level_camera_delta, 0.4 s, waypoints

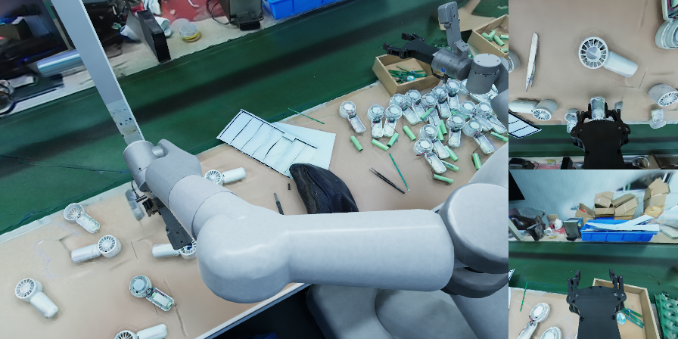R 409 751 871, -57 26 78, 81 3 59, 70. L -225 859 401, -6 99 12, -86 1 -51, 29. Camera 903, 0 86 51, 100 0 0

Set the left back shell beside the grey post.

L486517504500506501471
